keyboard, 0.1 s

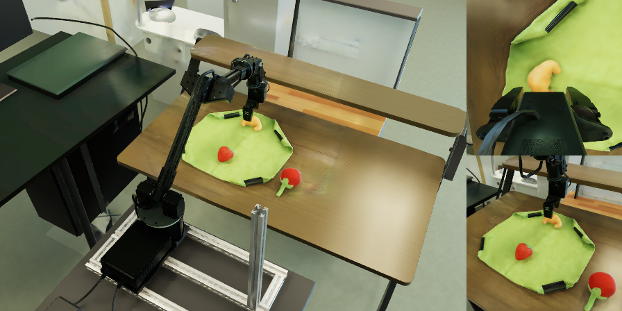R 54 800 1011, 0 100 1, -35 0 -94, 56. Camera 858, 0 70 72, 100 0 0

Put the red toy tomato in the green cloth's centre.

> d2 r4 s11 q4
